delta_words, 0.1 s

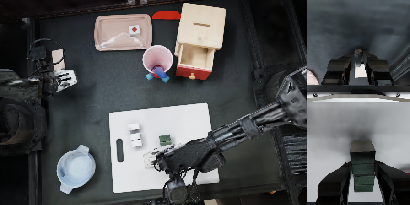R 37 674 -40, 1 100 1, -98 1 -18, 36. L -344 698 222, -10 91 40, -97 1 -25, 18. Camera 714, -1 98 19, 100 1 0

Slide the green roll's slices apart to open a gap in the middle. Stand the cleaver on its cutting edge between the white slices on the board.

R left 1 up 2 near 7 tipaway 0 close 36 L right 0 close 18
